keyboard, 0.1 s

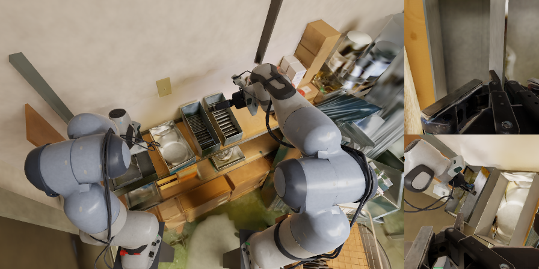R 61 766 612, -87 50 0, 38 66 65, 88. L -348 1047 511, -3 100 -8, -90 -6 -42, 5. Camera 1117, 2 85 53, 100 -2 0

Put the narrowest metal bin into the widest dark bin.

L> f3 x4
